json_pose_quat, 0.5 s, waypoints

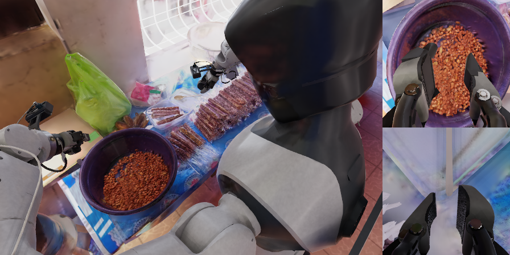R 544 -293 48, 27 45 -85, 85 -52 -1, 21. L 481 302 257, 38 -54 -75, -39 -83 40, 26. Camera -38 334 814, 45 -43 -78, -69 -72 0
{"right": {"position": [0.544, -0.293, 0.048], "rotation": [0.137, -0.839, -0.470, -0.235], "gripper": 0.021}, "left": {"position": [0.481, 0.302, 0.257], "rotation": [0.254, 0.924, -0.143, 0.247], "gripper": 0.026}}

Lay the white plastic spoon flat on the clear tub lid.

{"right": {"position": [0.545, -0.293, 0.138], "rotation": [0.115, -0.876, -0.394, -0.253]}, "left": {"position": [0.482, 0.302, 0.257], "rotation": [0.254, 0.924, -0.142, 0.247], "gripper": 0.027}}
